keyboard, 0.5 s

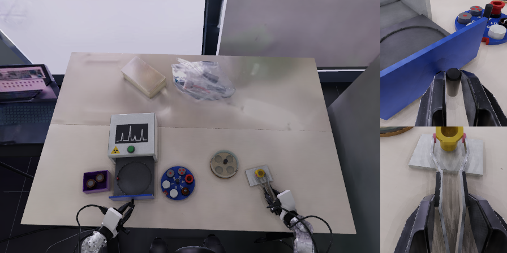R 307 968 187, -35 51 79, 91 0 41, 30. L -206 928 135, 52 37 77, 83 0 -56, 14. Camera 985, 0 90 43, 100 0 0

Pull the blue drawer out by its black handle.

R> x6 L> d1 s8 x14
